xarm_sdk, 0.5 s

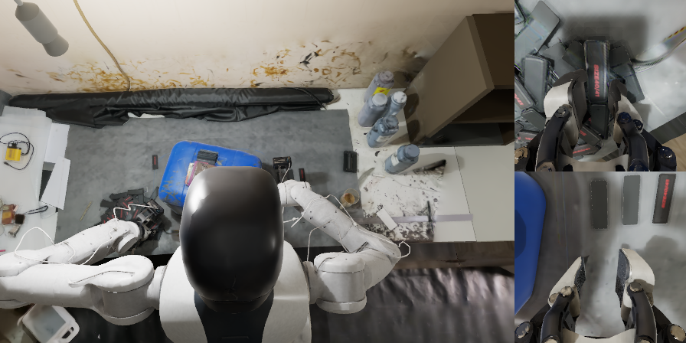R 355 -174 94, 37 3 -93, 7 -100 0, 33. L 219 365 19, 24 -15 -96, -68 -74 -5, 20. Camera 11 -43 1351, 31 -2 -95, -3 -100 1
right.set_servo_cartesian([354.8, -173.9, 94.4, -179.8, -21.8, 4.0])
right.set_gripper_position(235)
left.set_servo_cartesian([218.8, 365.1, 19.1, -176.9, -16.0, -43.4])
left.set_gripper_position(143)

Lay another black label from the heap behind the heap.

right.set_servo_cartesian([354.9, -174.1, 94.2, -179.8, -21.9, 4.0])
right.set_gripper_position(241)
left.set_servo_cartesian([232.0, 393.9, 68.9, -177.4, -16.3, -39.8])
left.set_gripper_position(60)
